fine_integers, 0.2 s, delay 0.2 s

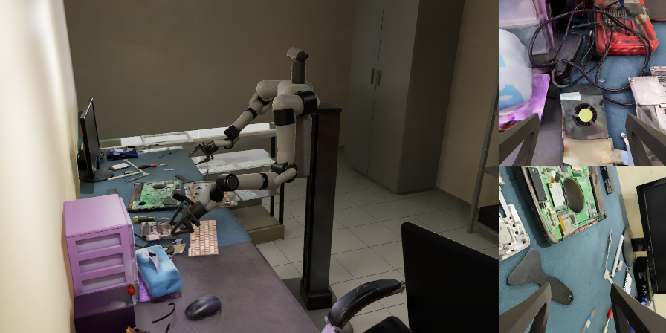R 489 -245 116, 85 16 -49, 52 -25 82, 50. L 582 429 97, 82 6 -56, 7 -100 0, 73. Base. Camera 526 1846 836, -14 -93 -34, -99 15 0
48921,-24484,11594,17975,15205,11912,5049,58249,42883,9679,-27469,-947,-14538,7317,0,0,0

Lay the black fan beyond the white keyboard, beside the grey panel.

48939,-24472,11613,17963,15189,11931,4966,57860,42801,10210,-27553,-713,-14509,7403,-3,1,-6
